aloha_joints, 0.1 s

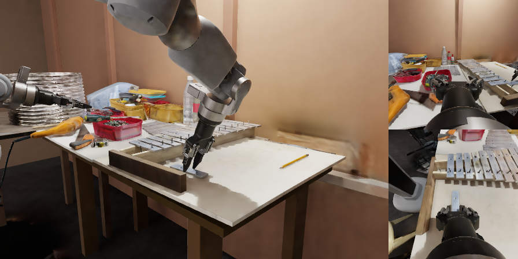R joints -2 42 -59 68 20 -4 -62, 507 -242 24, -2 43 -90, 100 5 1, 37. L joints 109 -74 -34 -128 -15 14 -2, 423 225 169, 95 -13 -27, -13 -99 -1, 102. Camera -57 -851 334, 67 70 -23, 72 -69 0
[1.896, -1.285, -0.595, -2.238, -0.261, 0.236, -0.032, 1.00, -0.027, 0.735, -1.033, 1.186, 0.347, -0.076, -1.085, 0.37]

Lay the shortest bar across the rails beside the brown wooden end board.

[1.896, -1.285, -0.595, -2.238, -0.261, 0.236, -0.032, 1.00, -0.030, 0.736, -1.033, 1.185, 0.347, -0.074, -1.081, 0.15]
